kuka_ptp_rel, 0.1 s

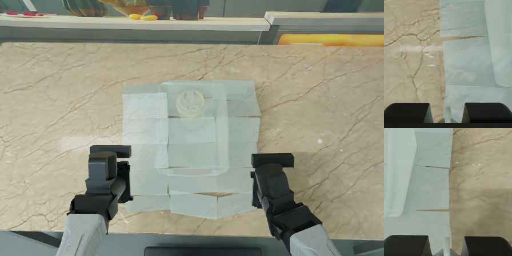R joints 20 66 34 -16 13 14, 274 -151 72, 69 1 -72, 2 -100 0, 8. L joints 0 68 40 -25 0 0, 275 221 74, 59 0 -81, 0 -100 -1, 7. Camera 23 17 898, 47 2 -88, 1 -100 -2

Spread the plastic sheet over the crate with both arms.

R: GRIP(26.7)
L: GRIP(26.8)
